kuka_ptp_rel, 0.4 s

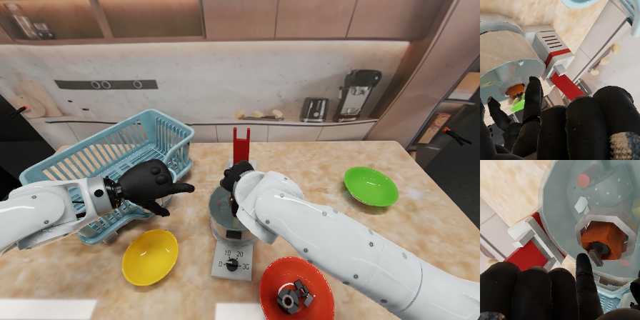R joints -51 -66 29 -97 -78 8 51, 488 -6 137, -1 1 -100, -96 -29 0, 70, tips -30 -111 192, -23 -190 192, -10 -141 106, 3 -138 95, 18 -131 88. L joints 38 -22 -11 -102 62 -8 19, 461 167 184, 8 -30 -95, 71 -65 27, 62, tips -24 117 187, -19 194 186, -14 141 92, 4 140 85, 17 139 82. Camera 170 -9 615, 70 1 -71, 1 -100 0

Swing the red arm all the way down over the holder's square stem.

R: PTP_REL {A1 2.13, A2 2.66, A3 2.74, A4 -6.46, A5 2.97, A6 -1.60, A7 5.46}
R: GRIP(72.0)
L: PTP_REL {A1 -4.59, A2 -5.44, A3 0.16, A4 0.87, A5 12.48, A6 -0.84, A7 -0.72}
L: GRIP(66.2)
